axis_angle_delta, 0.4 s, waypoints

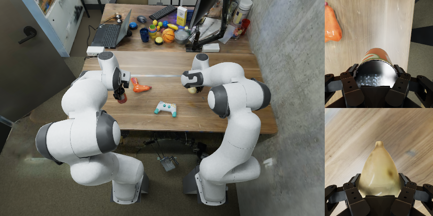R 591 -173 89, 2 -1 -100, -64 -77 0, 66. L 453 308 227, 0 0 -100, -100 2 0, 63. Camera -125 44 1156, 46 0 -89, 1 -100 1

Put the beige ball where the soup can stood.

right position: 1.9 4.2 -2.6; rotation: 0.09 0.18 -0.98 6.0; gripper: 2.6
left position: 0.0 0.0 0.0; rotation: -0.62 -0.78 0.10 0.1; gripper: 2.3
